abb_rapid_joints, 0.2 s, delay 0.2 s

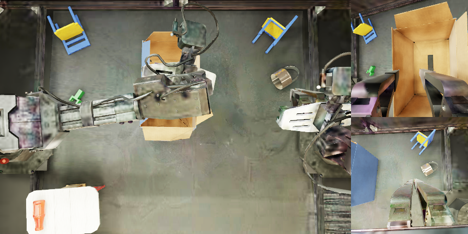R joints 11 -36 40 -42 87 101, 107 -267 245, 66 12 -74, 8 -99 -9, 0. L joints 7 35 -45 29 112 -69, 152 23 229, 43 30 -85, -3 -94 -35, 32. Camera -11 -10 848, 10 1 -99, 1 -100 -1
T_ROB_R: MoveAbsJ [10.6,-35.6,39.6,-42.0,86.6,101.3], vmax, fine, tool0;
T_ROB_R: g_MoveTo 0.0;
T_ROB_L: MoveAbsJ [7.0,34.6,-44.5,29.4,112.0,-68.5], vmax, fine, tool0;
T_ROB_L: g_MoveTo 31.8;

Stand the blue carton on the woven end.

T_ROB_L: MoveAbsJ [5.1,33.5,-39.9,34.4,113.4,-68.5], vmax, fine, tool0;
T_ROB_L: g_MoveTo 31.1;
